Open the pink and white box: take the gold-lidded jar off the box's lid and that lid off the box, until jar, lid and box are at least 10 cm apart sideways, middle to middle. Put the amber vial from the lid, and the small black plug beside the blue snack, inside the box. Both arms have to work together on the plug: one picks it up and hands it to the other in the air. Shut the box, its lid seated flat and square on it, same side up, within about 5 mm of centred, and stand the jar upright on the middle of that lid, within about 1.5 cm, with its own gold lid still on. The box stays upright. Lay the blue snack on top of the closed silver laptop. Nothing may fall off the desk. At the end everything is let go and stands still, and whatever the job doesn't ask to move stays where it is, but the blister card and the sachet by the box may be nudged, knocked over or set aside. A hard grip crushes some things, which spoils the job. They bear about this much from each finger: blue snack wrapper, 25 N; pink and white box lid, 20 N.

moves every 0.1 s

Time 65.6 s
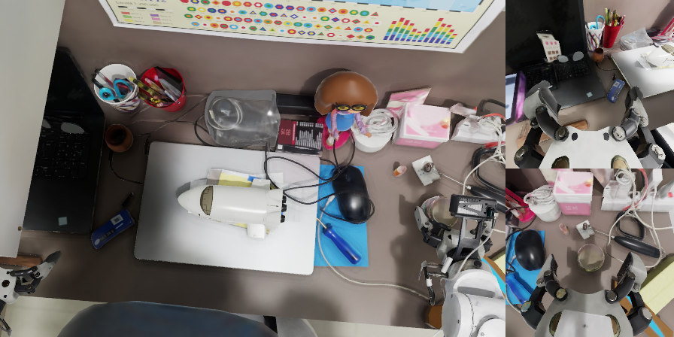C576 R594735289511558581599500486119e564712165 L399721276533526591594502466121e400679146

R494470532506500497500
R489484538506499497500
R489494537506500497500
R489499536505500497500
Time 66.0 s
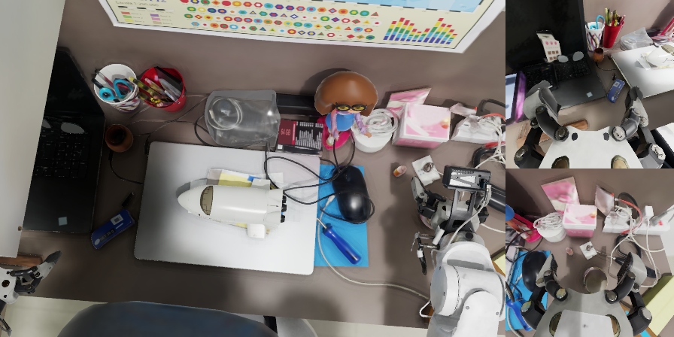C576 R591730303514551585599496486119e566715175 L399721276533526591594502466121e400679146

R489499536505499498500
R490500537505499498500
R492500536505500498500
R494502532503500499500
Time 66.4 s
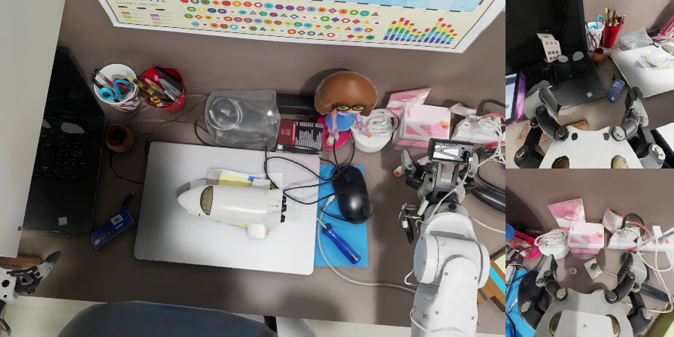C576 R588730317515545588599494486119e566717186 L399721276533526591594502466121e400679146

R497504527
R499503523501500500500
R500502518
R500502514501500500500
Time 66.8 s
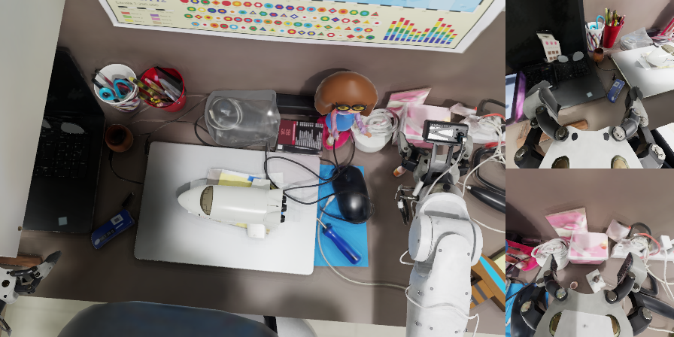C576 R588732325515543589599494486119e566718193 L399721276533526591594502466121e400679146

R500501509
R499501508
R500501508
R500502508
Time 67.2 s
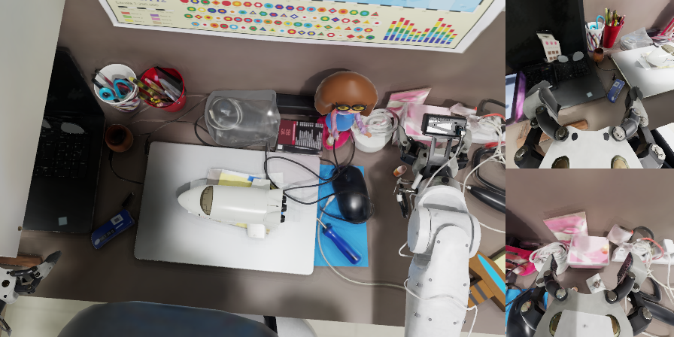C576 R588732328516543589599494486119e566718196 L399721276533526591594502466121e400679146

R500502508
R500502508
R500501507
R500500504
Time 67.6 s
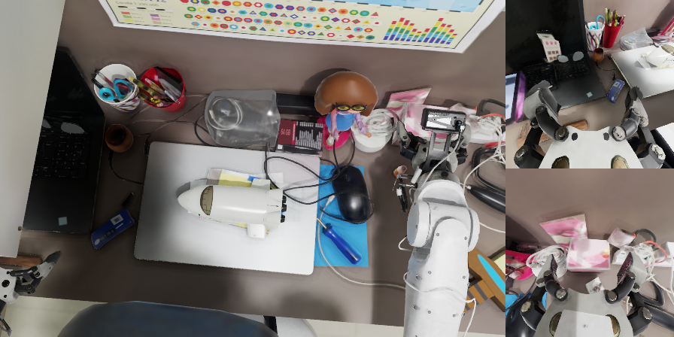C576 R588733331516543589599494486119e566718198 L399721276533526591594502466121e400679146

hold
hold
hold
R499504502
R499508503
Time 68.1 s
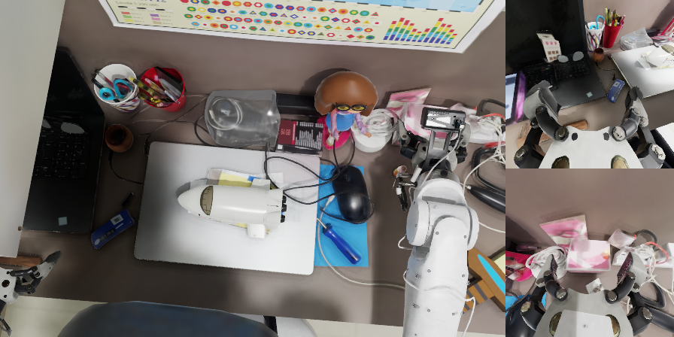C576 R588734332516543589599494486119e566718199 L399721276533526591594502466121e400679146

R499510503
R500506502
R500505501
R500505502
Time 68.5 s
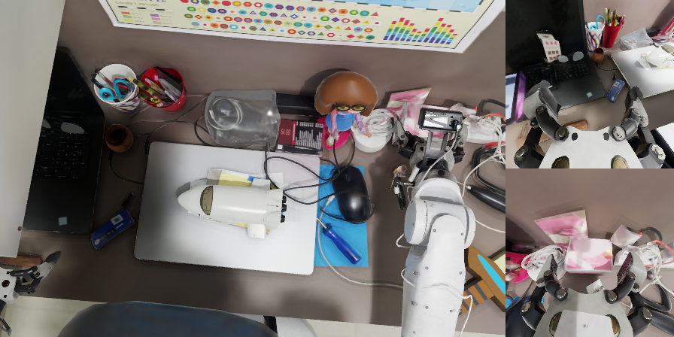C576 R588737332516543589599494486119e565718199 L399721276533526591594502466121e400679146

R500507502
R500507502
R500505501
R499502501
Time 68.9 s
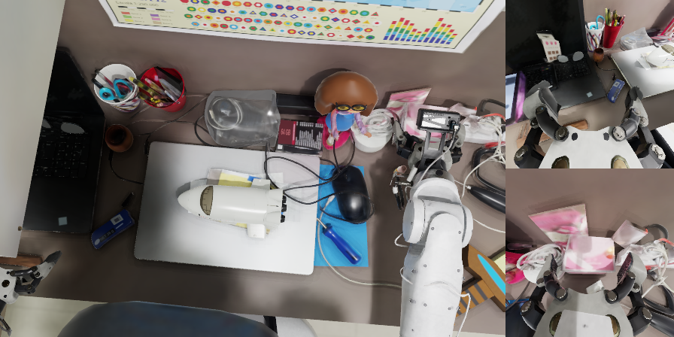C576 R588739333516543589599494486119e565718200 L399721276533526591594502466121e400679146

hold
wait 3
R500500500500500500495
R500500500500500500495
R500500500500500500492
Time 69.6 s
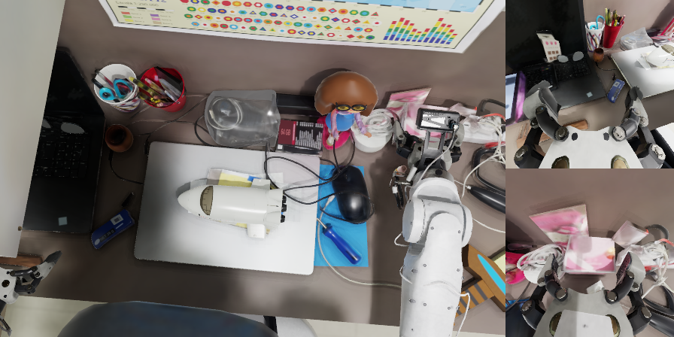C576 R588739333516543589599494486116e565718200 L399721276533526591594502466121e400679146

R500500500500500500492
R500500500500500500492
R500500500500500500492
R500500500500500500492
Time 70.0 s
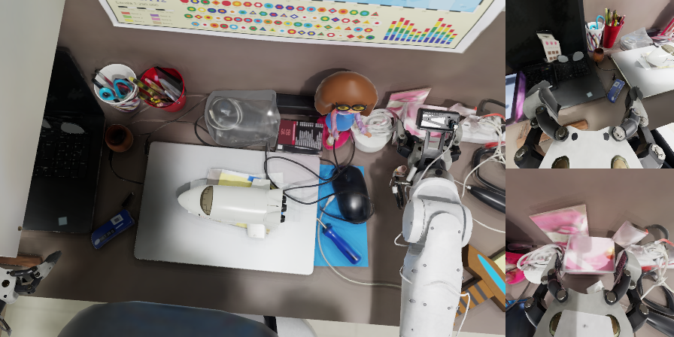C576 R588739333516543589599494486105e565718200 L399721276533526591594502466121e400679146

R500500500500500500492
R500500500500500500492
R500500500500500500492
R500500500500500500495
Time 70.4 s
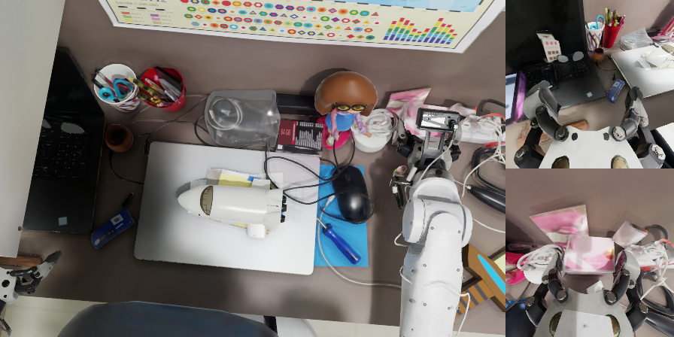C576 R588739333516543589599494486102e565718200 L399721276533526591594502466121e400679146

R500500500500500500495
R499495495500500500506
R498489490
R496488478
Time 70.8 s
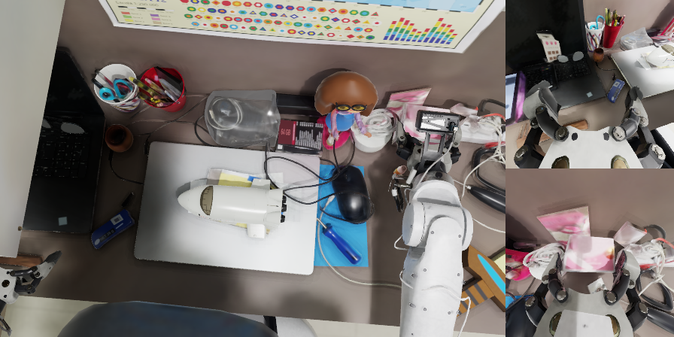C576 R587736330515543589599494486102e565719197 L399721276533526591594502466121e400679146

R495491468
R496497474
R496498474
R496497468
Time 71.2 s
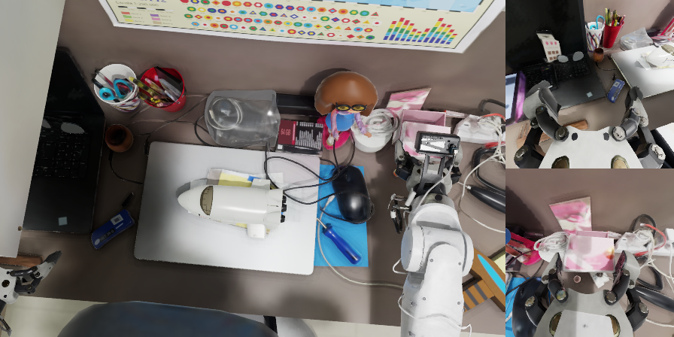C576 R584734319515543589599494486102e564718186 L399721276533526591594502466121e400679146

R496498468
R496500467
R496500465500499500500
R496501462
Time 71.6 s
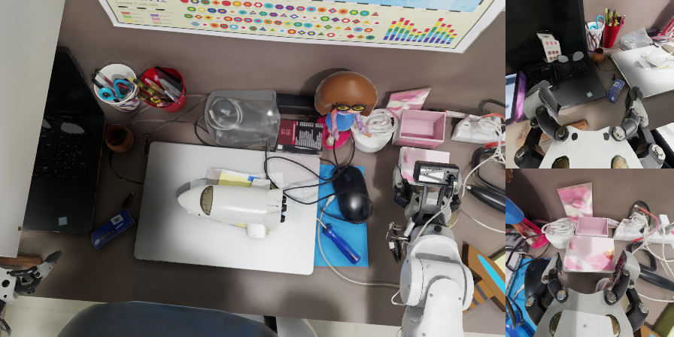C576 R583734306515543589599494487102e562715173 L399721276533526591594502466121e400679146

R496501462
R495501462500499500500
R495501462
R497502461
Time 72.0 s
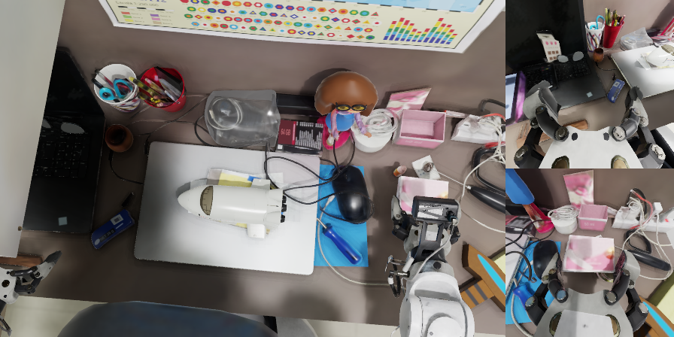C576 R580734291514542590599494488102e558709158 L399721276533526591594502466121e400679146

R496502462499499500500
R496502461
R496504462
R496507462499499500500
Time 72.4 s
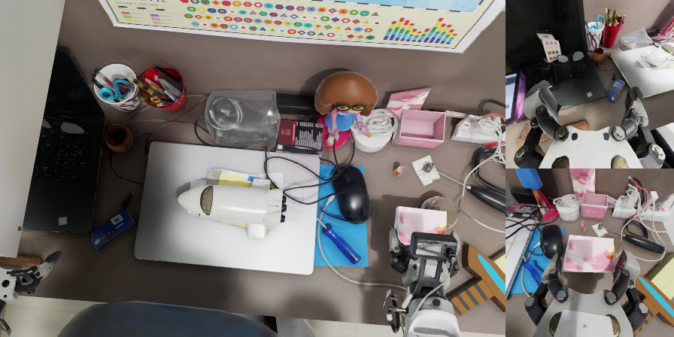C576 R579734278513542590599494489102e552701145 L399721276533526591594502466121e400679146

R497508466
R499519473
R498526481
R498525487
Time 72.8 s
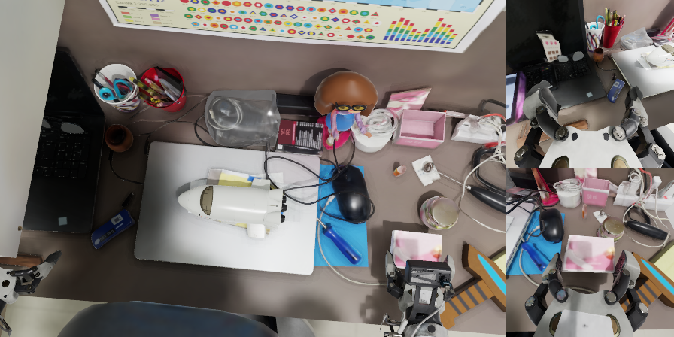C576 R578741267512542590599493490102e547693138 L399721276533526591594502466121e400679146

R499521493
R500518496
R499516497
R499513499
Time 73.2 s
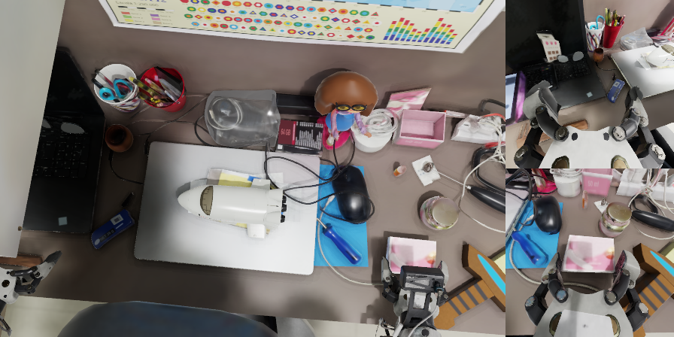C576 R577748265512543590599493490102e547694138 L399721276533526591594502466121e400679146

R500509500
R500507500
R500506500
R499507500
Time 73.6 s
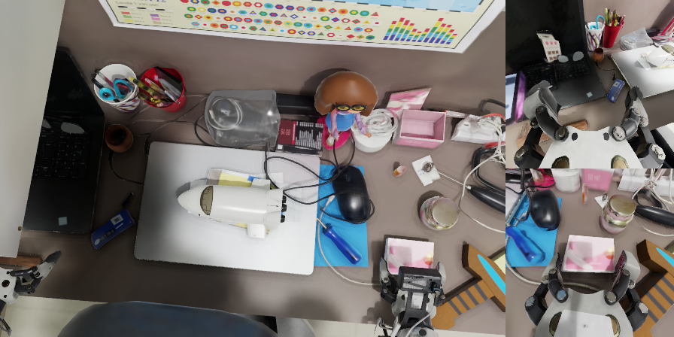C576 R577751265512543590599493490102e547695139 L399721276533526591594502466121e400679146

R499507501
R500507501
R500504500
hold
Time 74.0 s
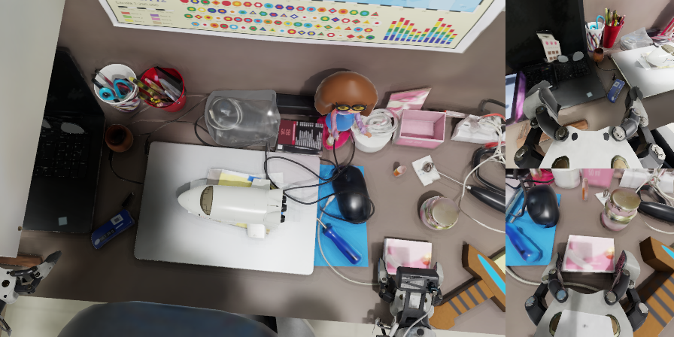C576 R577754265512543590599493490102e547696140 L399721276533526591594502466121e400679146

hold
hold
hold
R500500500500500500518
R500500500500500500518
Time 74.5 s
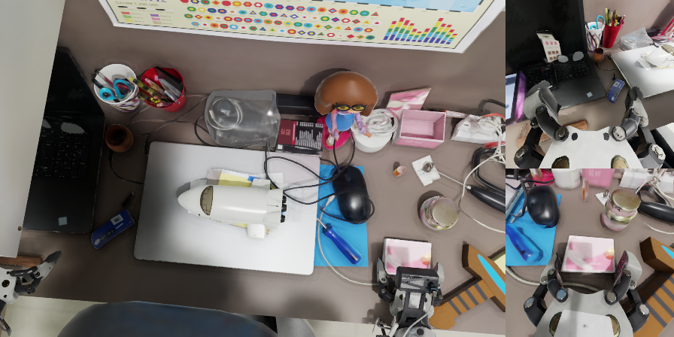C576 R577754265512543590599493490111e547696140 L399721276533526591594502466121e400679146

R500500500500500500513
hold
hold
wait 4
R500495500
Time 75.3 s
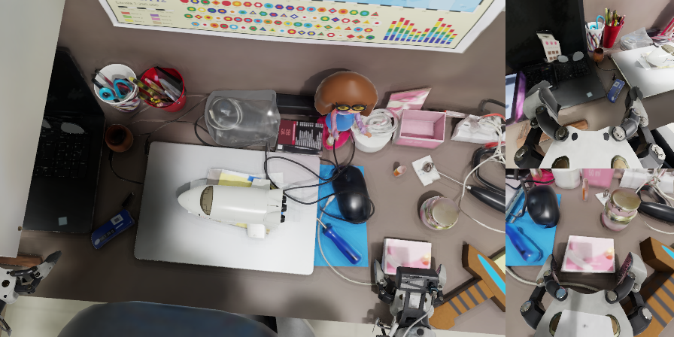C576 R577754265512543590599494490119e547695140 L399721276533526591594502466121e400679146

R500489500
R501482500
R501477500
R500480500
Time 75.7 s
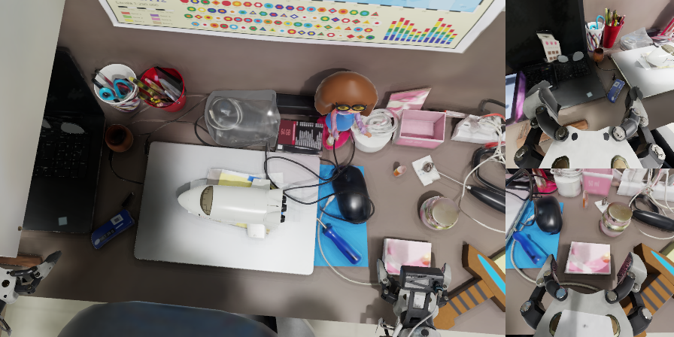C576 R577747265512543590599494490119e547694138 L399721276533526591594502466121e400679146

R500484499
R501492499
R501497499
hold
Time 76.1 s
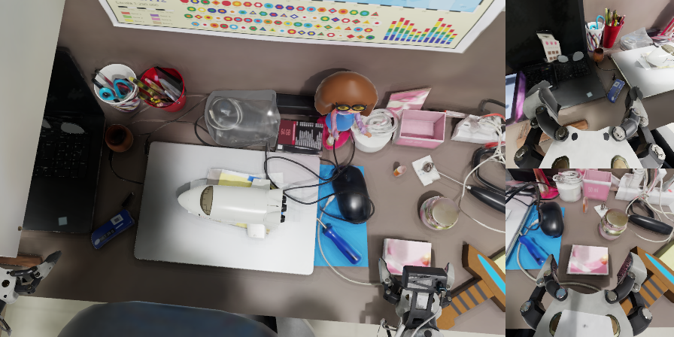C576 R577744265512543590599493490119e547693138 L399721276533526591594502466121e400679146

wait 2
R499497507498500500495
R497493514496500501495
R495486526495500502492
R494483533494500502492
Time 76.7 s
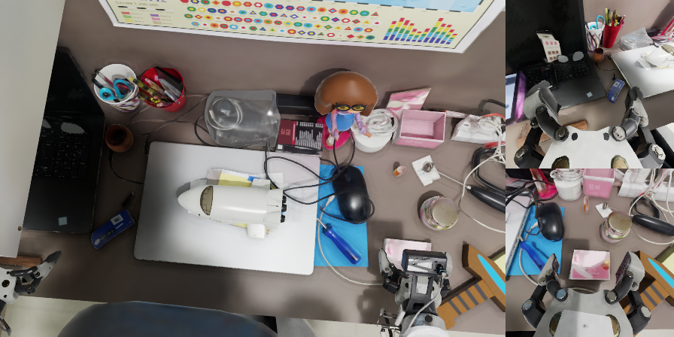C576 R576742271511551585599495490112e550697142 L399721276533526591594502466121e400679146

R495484528497500501492
R496486529497500501492
R496490533493500502492
R496487534495500502492
